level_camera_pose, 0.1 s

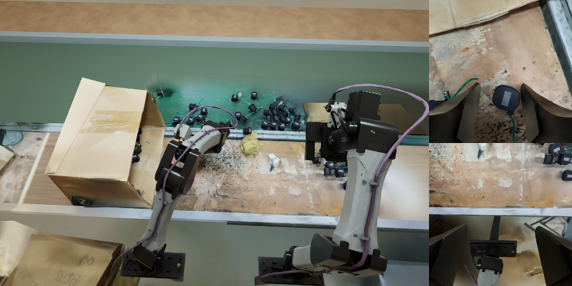R 308 643 343, 1 89 45, 100 2 -6, 87. L -129 925 510, -81 53 26, 31 2 95, 51. Camera 955, 0 86 52, 100 0 0
R577661336501589545600502494087 L468731377419553526531502595051

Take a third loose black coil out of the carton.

L472718376420554526531501595051
